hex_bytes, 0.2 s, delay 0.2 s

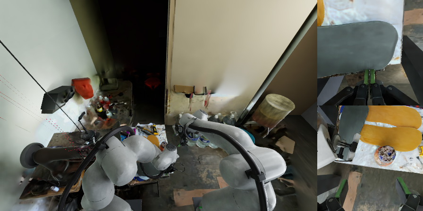R 134 952 543, -50 85 -16, -30 0 95, 85. L 56 1125 353, -6 99 -16, 100 6 0, 0. Camera 1160, 0 71 71, 100 1 0

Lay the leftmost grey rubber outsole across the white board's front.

80080080080080080000F7F07FC7BC800800800FFE
